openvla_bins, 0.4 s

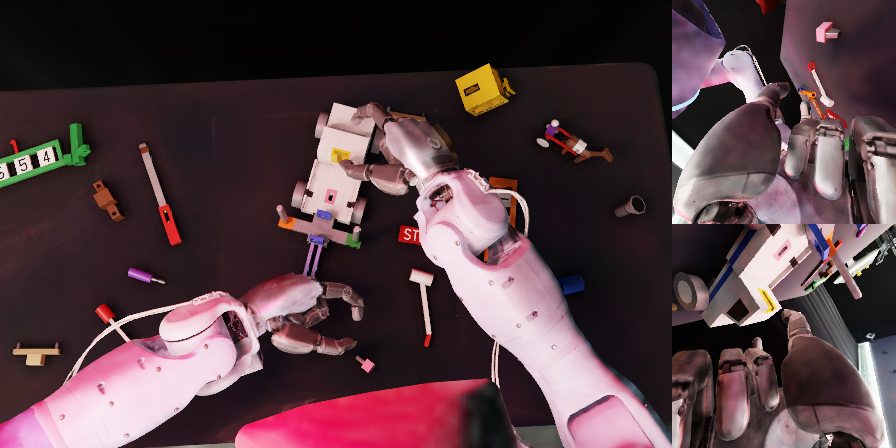R 30 -117 871, -66 -11 74, -27 96 -9, 55, tips -58 -56 201, -54 -122 203, -28 -75 101, -8 -76 93, 11 -84 84. L 23 151 841, 78 47 40, 24 -82 51, 30, tips -49 76 196, -47 114 194, -28 79 96, -7 80 91, 12 87 82. Camera 946, 0 -20 -98

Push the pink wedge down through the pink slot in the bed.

128 128 128 128 128 128 154 128 128 128 128 128 128 128 128 128 128 128 128 128 128 128 132 143 134 168 114 166 84 128 128 128 128 128 128 128 128 128 128 128 128 128 128 128
